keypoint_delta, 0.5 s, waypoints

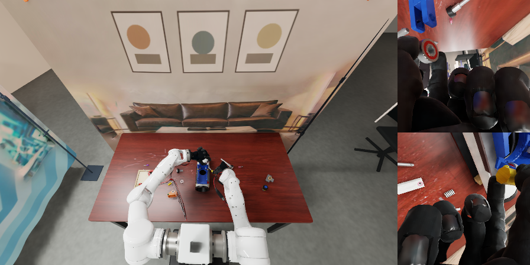R 85 1081 525, -87 48 12, -46 -72 -52, 11, tips -46 -144 166, -21 -159 155, -30 -151 102, -14 -149 95, -3 -130 70. L 42 1049 584, 48 84 -26, 77 -27 58, 23, tips -23 138 200, -8 160 188, -1 133 118, 2 131 100, 14 126 83. Camera 1282, -1 77 63, 100 2 0

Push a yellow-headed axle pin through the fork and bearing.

R500500500497495496504506504t500500500i500500500l500500500 L500507500494502495505498504t500500500i500501500r500500500l500500500
